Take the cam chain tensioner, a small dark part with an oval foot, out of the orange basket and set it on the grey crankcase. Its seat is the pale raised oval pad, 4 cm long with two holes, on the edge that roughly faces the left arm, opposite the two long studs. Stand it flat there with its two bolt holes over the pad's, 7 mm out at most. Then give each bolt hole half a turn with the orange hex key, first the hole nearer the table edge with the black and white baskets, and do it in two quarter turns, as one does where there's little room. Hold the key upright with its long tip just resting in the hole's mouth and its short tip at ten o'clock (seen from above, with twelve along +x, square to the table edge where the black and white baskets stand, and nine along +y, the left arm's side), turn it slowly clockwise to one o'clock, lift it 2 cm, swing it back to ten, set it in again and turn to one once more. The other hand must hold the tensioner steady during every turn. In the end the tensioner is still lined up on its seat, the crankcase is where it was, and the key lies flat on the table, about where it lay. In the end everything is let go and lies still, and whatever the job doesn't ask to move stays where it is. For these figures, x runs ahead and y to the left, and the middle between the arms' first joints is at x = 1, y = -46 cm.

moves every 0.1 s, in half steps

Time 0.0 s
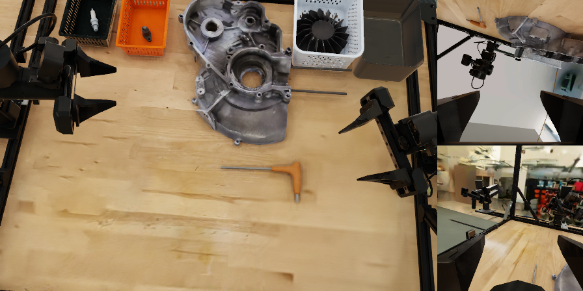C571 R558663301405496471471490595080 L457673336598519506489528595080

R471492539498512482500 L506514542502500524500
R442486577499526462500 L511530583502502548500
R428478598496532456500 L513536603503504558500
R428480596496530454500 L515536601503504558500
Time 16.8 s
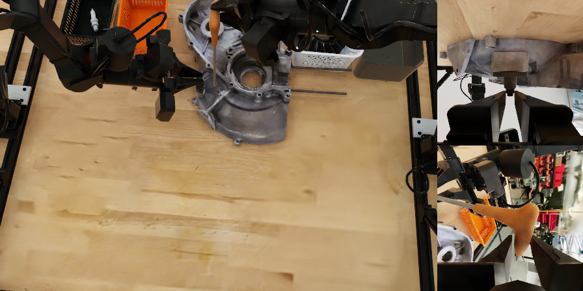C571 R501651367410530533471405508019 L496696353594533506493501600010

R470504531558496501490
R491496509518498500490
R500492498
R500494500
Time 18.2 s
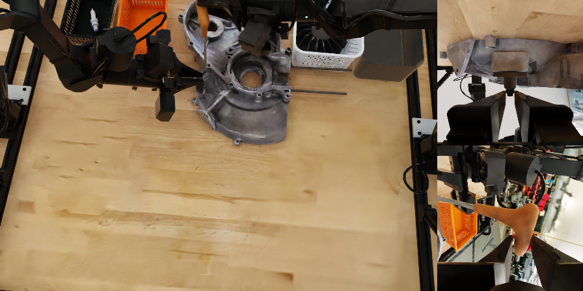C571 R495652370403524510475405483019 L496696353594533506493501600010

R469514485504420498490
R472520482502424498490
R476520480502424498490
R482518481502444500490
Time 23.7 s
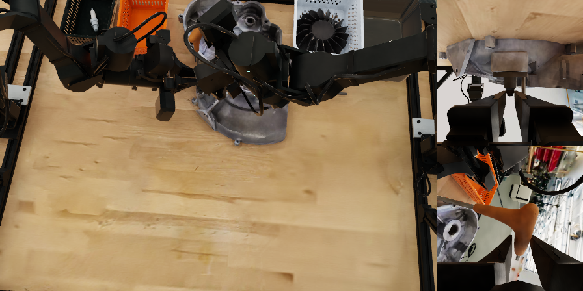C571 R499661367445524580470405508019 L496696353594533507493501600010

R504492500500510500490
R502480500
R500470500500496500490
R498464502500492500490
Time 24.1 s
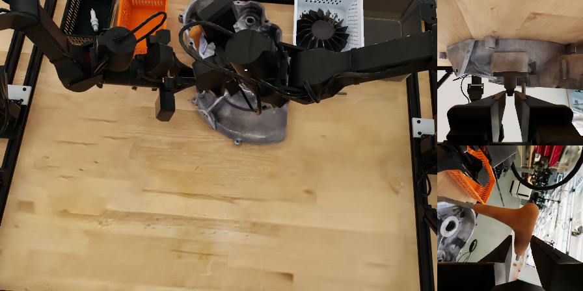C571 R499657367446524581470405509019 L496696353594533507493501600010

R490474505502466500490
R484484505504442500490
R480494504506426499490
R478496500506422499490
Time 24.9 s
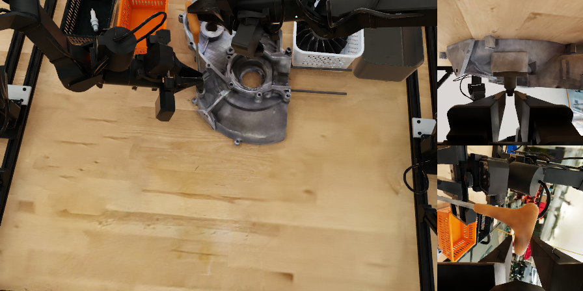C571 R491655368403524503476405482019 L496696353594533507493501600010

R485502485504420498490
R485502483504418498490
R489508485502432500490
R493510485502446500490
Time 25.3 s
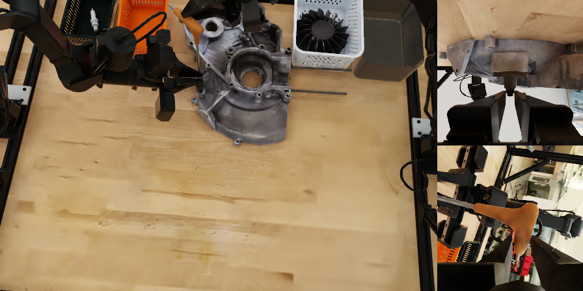C571 R487655365414524455488404473019 L496696353594533507493501600010

R495520490500466498490
R497524494500480500490
R498516498502492502490
R500504500
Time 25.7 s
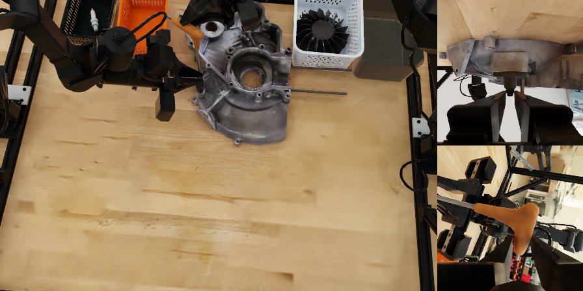C571 R487659363420524445491404472019 L496696353594533507493501600010

hold
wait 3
R500502498
R502506502
R502506500
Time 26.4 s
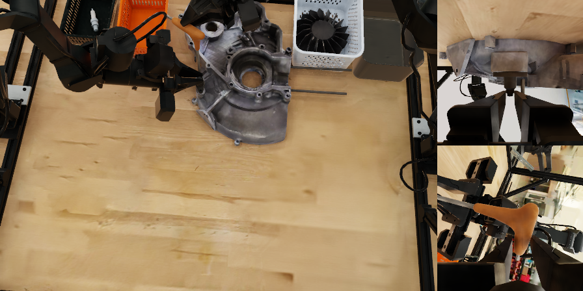C571 R487659363420524445491405471019 L496696353594533507493501600010

R500506500
R498506500
R498504500
R500506500
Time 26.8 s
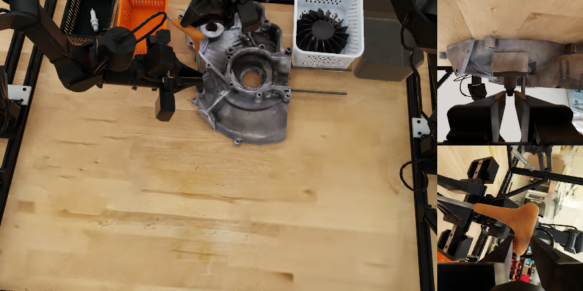C571 R487660363420524445492405471019 L496696353594533507493501600010

R500506498
R500506500
hold
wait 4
R500498502498508500490
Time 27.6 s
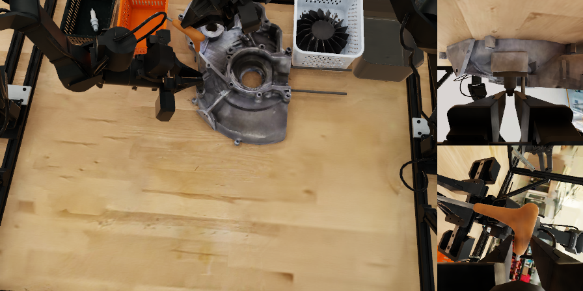C571 R487661363420524445492405471019 L496696353594533507493501600010

R500498504498514500490
R503500508498524500490
R503500508498530500490
R505500508498534500490
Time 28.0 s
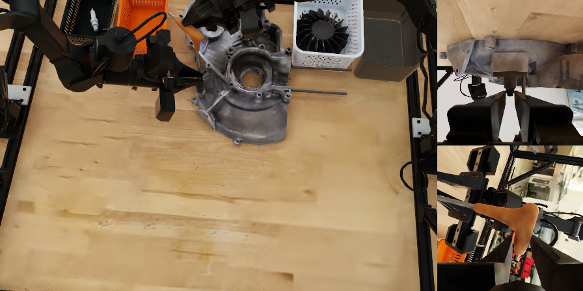C571 R488661365412524459486404474019 L496696353594533507493501600010

R505498508498534500490
R505498508500532500490
R506498505498532502490
R506498505498534502490
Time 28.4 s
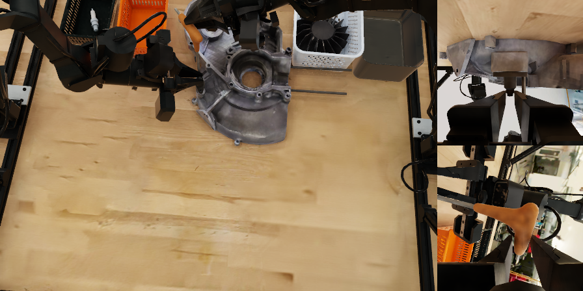C571 R489661366405524480481405477019 L496696353594533507493501600010

R506500505498534500490
R506496505498532500490
R508498505498532502490
R509498507498534502490
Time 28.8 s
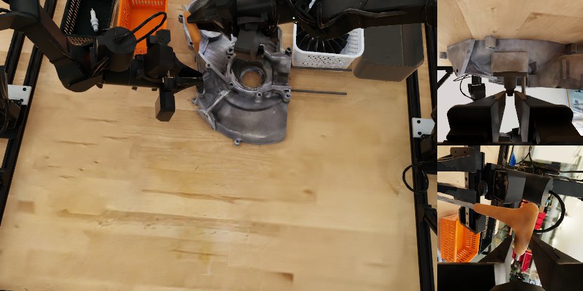C571 R491661367403524502476405482019 L496696353594533507493501600010

R508500505498534500490
R508500503498532500490
R508500505498534502490
R510498503498534502490
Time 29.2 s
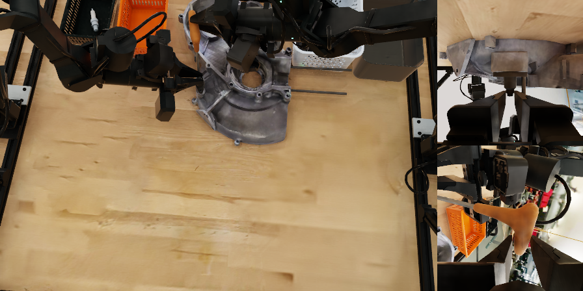C571 R493661368406524524472405488019 L496696353594533507493501600010

R510498501498534500490
R510498501498532500490
R510500503498534500490
R508502501498534500490
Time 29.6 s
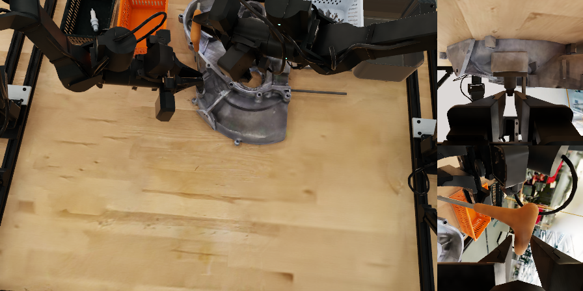C571 R495661368414525545470405494019 L496696353594533507493501600010

R510500501498534502490
R510500499498532502490
R510502499498532500490
R508498499498534500490
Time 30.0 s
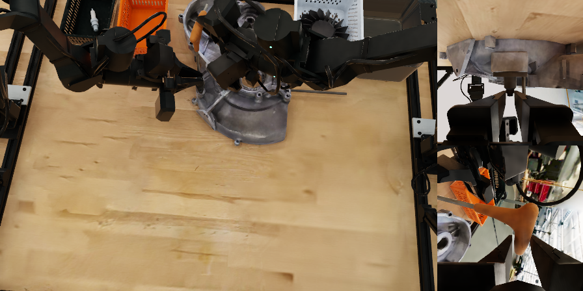C571 R497661368426524563469405501019 L496696353594533507493501600010

R508498499498534500490
R508500497498534502490
R510502497498534500490
R508502497498526500490
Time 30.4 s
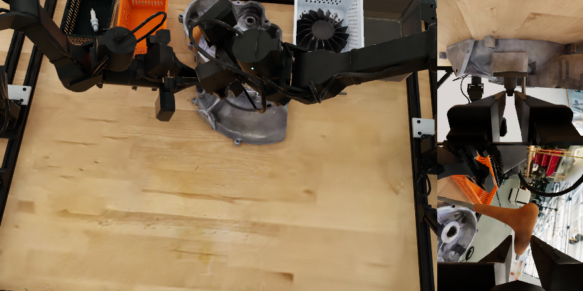C571 R499661367443524578470405507019 L496696353594533507492501600010

R506500497498520500490
R504492502500510500490
R502480500
R500472502500496500490
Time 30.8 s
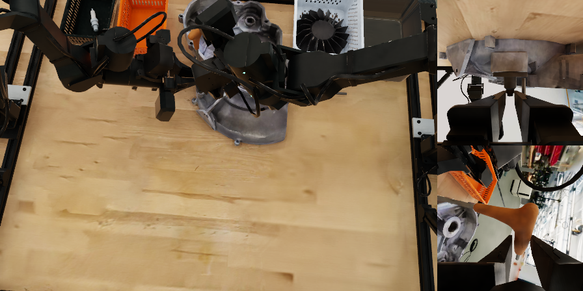C571 R499660367448524582471405509019 L496696353594533507492501600010

R500464500500490502490
R504476502502464500490
R504486504504440500490
R500496498506424497490
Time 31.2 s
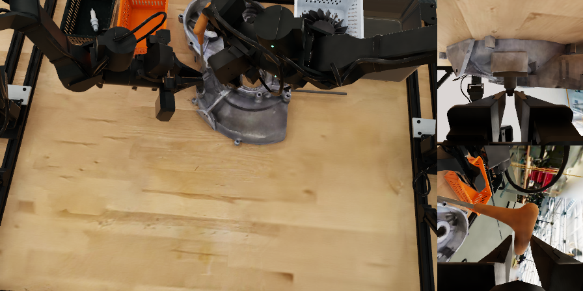C571 R499655368427524563469405501019 L496696353594533507492501600010

R497496488506420499490
R490498473506418499490
R485500463504416498490
R478502458504416498490
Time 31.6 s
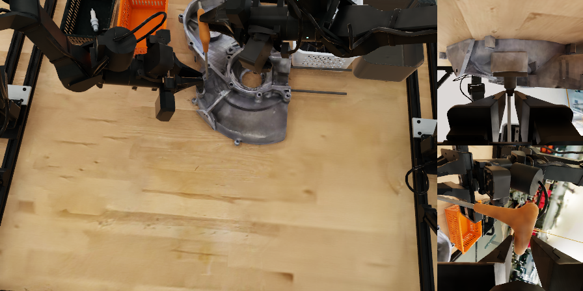C571 R497654364405524520473405487019 L496696353594533507492501600010

R475504464504418498490
R471506468504422500490
R472506472504426500490
R478510480504440498490
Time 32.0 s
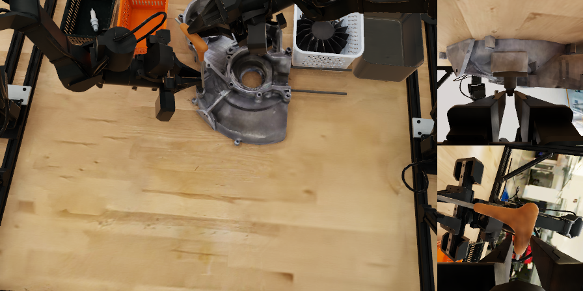C571 R490655356410524463485404475019 L496696353594533507492501600010

R483510489502456498490
R488514495502470500490
R490518499500478500490
R494510499500488500490
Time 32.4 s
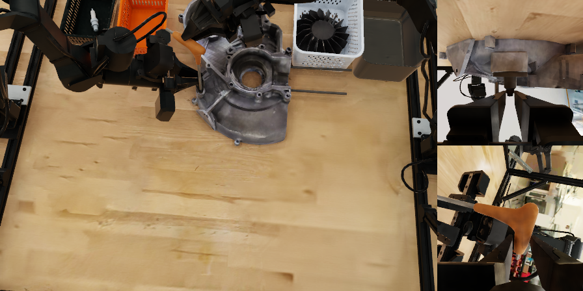C571 R488659355419524446491405472019 L496696353594533507492501600010

hold
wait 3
R500502500
R502506500
R502506500
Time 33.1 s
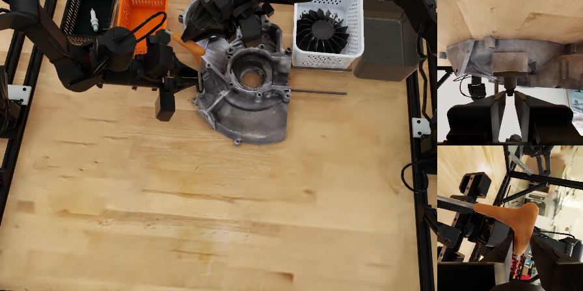C571 R488659355420524445491405472019 L496696353594533507492501600010

R500508500
R498506500
R498506500
R500506500
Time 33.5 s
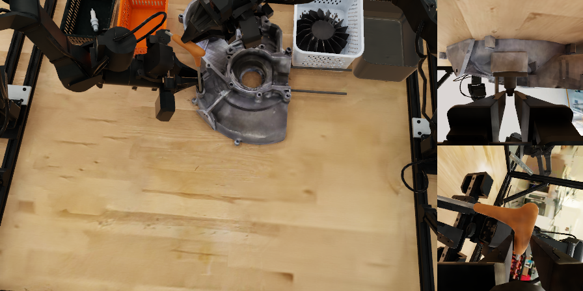C571 R488660355420524445491405472019 L496696353594533507492501600010

R500506500
R500504500
hold
hold
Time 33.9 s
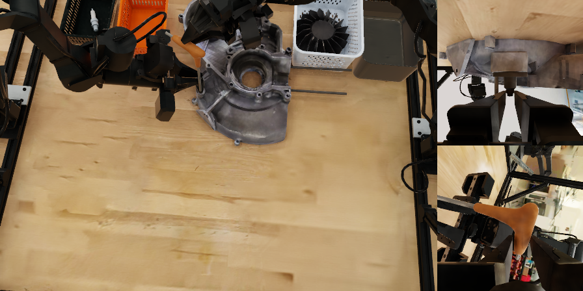C571 R488661355420524445491404472019 L496696353594533507492501600010

hold
R502500500500506502490
R504500504500512502490
R504500506498522502490
R504498506498528502490
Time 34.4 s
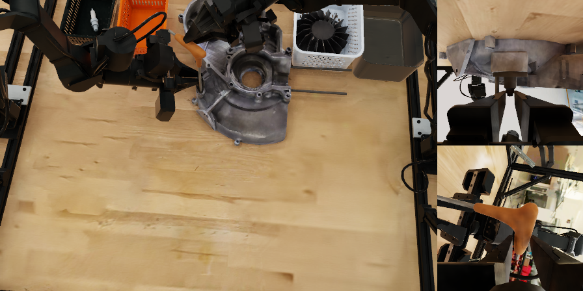C571 R488661356414523454489404473019 L496696353594533507492501600010

R505500508498532500490
R505498508498534500490
R507498507498534500490
R506498505498532500490
